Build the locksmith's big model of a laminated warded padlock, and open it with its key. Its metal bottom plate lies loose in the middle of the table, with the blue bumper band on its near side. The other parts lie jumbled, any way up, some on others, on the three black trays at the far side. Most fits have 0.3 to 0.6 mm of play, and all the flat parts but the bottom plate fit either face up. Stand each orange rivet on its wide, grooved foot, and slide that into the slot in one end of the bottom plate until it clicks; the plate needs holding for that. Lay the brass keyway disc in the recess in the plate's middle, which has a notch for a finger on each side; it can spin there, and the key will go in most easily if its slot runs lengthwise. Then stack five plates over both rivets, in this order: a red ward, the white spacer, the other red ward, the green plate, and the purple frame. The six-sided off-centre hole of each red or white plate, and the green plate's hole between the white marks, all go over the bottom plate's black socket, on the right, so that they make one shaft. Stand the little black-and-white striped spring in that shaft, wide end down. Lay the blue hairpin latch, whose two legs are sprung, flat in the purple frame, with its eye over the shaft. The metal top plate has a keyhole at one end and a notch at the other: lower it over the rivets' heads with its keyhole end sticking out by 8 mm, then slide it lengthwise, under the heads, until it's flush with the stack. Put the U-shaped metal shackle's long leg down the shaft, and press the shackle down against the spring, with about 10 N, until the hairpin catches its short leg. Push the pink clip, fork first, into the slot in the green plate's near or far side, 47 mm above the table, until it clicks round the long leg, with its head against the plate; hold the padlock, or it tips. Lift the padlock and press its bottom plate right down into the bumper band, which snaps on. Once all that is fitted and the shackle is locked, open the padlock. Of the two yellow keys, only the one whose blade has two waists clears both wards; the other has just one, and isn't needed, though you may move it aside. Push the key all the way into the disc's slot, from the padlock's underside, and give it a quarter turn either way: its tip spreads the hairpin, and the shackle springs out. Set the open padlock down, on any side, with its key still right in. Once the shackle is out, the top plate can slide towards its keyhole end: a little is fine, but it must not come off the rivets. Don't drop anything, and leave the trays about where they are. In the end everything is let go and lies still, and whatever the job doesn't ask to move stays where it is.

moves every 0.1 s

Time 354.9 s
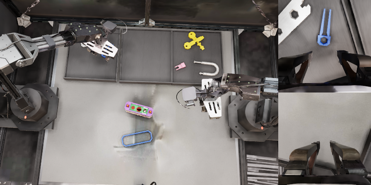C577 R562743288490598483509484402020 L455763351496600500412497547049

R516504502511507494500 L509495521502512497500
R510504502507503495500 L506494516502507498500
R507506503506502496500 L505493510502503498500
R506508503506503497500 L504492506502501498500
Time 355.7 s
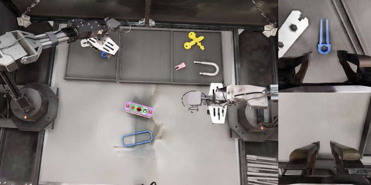C577 R569745288497600497497497400020 L457763355497600500416498554049

R504506502504502497500 L502493504
R501505503503500498500 L502494502
R499505503 L502496501
R499504502 L501498501
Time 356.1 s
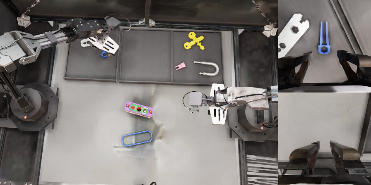C577 R570745288498600500495500400020 L457762356499600502416498555049

R498504502
R497503501
R499503502
R499502501
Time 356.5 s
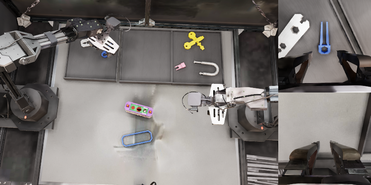C577 R570746288499600500496500400020 L457762356499600502416498555049

hold
hold
hold
hold
L501506501
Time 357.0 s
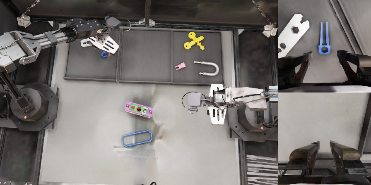C577 R570746288499600501496500400020 L457762356499600502416498555049

L500511499
L499514498
L498513497
L495515495497500502500
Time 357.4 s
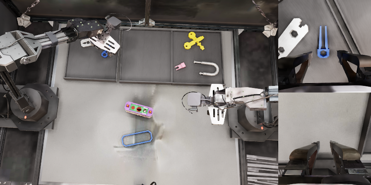C577 R570746288499600501496500400020 L459763357501600504416499554049

L495516495497500502500
L495517495498500502500
L494515495498500502500
L494514495498500502500
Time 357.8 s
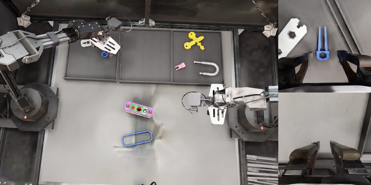C577 R570746288499600501496500400020 L459765357501600504416499554049

L494514495497500502500
L493514495497500502500
L493512495497500503500
L494510495498500502500
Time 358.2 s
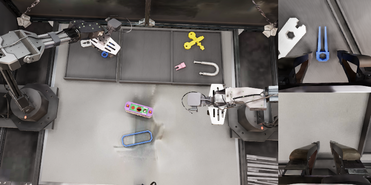C577 R570746288499600501496500400020 L459766357501600503416499554049

L493510495498500503500
L494509495498500502500
L494509495498500502500
L494509494498500502500
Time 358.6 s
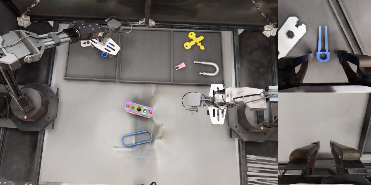C577 R570746288499600501496500400020 L458768356500600503416499554049

L495506496
L498504498
L498502499
L498502499
L499502499
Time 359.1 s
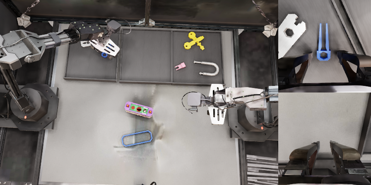C577 R570746288499600501496500400020 L458768356500600502416499554049

L499500499499500501460
L499498500499500501460
L499498500500500501465
L499499502500500500474
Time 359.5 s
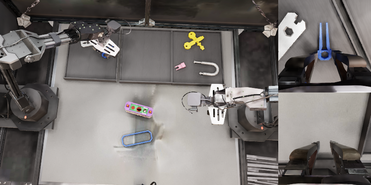C577 R570746288499600501496500400020 L458768356499600502416499554027

L499498502500500500474
L501498502500500500474
hold
L500498502
L501498502
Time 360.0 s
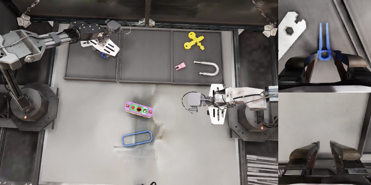C577 R570746288499600501496500400020 L457768355499600501416498554027

L501499502
L502499501
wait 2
L501499501
L502499500
hold
L501475500
L500452500
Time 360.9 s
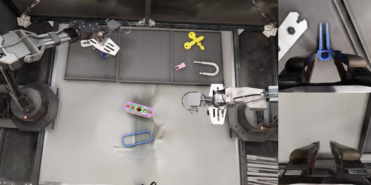C577 R570746288499600501496500400020 L457765356498600500416498554027

L501440501501495499490
L502440501502490498490
L503448497501483498490
L505453493500480498490
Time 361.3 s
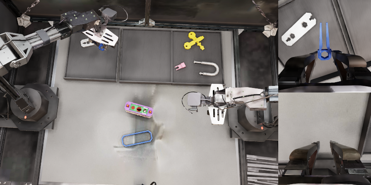C577 R570746288499600501496500400020 L457746356499600501408499540027

L512462484500478498490
L519469475500479498490
L525481467500480499490
L527487464500480498490
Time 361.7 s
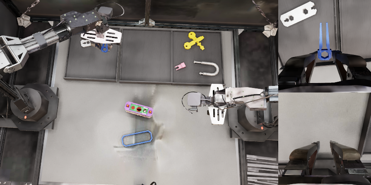C577 R570746288499600501496500400020 L463738348499600500401499512027

L527492464500480498490
L526494464500480498490
L526495464500479498490
L527496464500479498490
